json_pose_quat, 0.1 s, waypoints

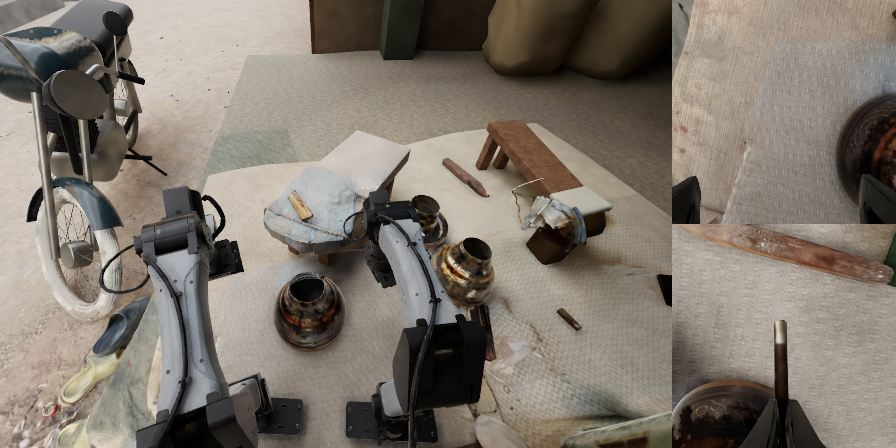R 263 -134 192, 12 -14 -98, -91 -42 -5, 6. L 220 247 266, 37 20 -91, 40 -91 -3, 79. Camera -120 -28 802, 67 3 -74, 5 -100 1
{"right": {"position": [0.263, -0.134, 0.192], "rotation": [0.028, 0.839, -0.537, 0.087], "gripper": 0.006}, "left": {"position": [0.220, 0.247, 0.266], "rotation": [0.059, -0.956, -0.199, -0.207], "gripper": 0.079}}

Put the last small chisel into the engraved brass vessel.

{"right": {"position": [0.263, -0.089, 0.206], "rotation": [0.011, 0.829, -0.556, 0.059], "gripper": 0.000}, "left": {"position": [0.219, 0.248, 0.266], "rotation": [0.060, -0.956, -0.200, -0.206], "gripper": 0.080}}
